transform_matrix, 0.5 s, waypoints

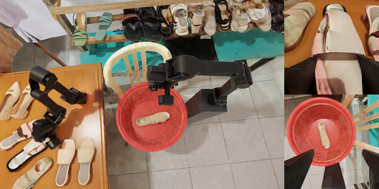R 1 -59 210, 1 21 -98, 100 -1 1, 86. L -251 584 13, -59 60 -54, 71 70 0, 63. Camera -229 16 921, 27 2 -96, 1 -100 -1
right matrix: 0.003 1.000 0.014 0.001 0.978 -0.006 0.207 -0.059 0.207 0.013 -0.978 0.210; gripper: 0.086
left matrix: -0.375 0.714 -0.591 -0.251 0.383 0.700 0.602 0.584 0.844 -0.001 -0.536 0.013; gripper: 0.063

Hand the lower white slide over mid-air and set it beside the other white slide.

right matrix: 0.004 1.000 0.014 0.001 0.978 -0.007 0.207 -0.059 0.207 0.013 -0.978 0.210
left matrix: -0.373 0.716 -0.591 -0.250 0.386 0.698 0.603 0.585 0.844 -0.004 -0.537 0.013; gripper: 0.086
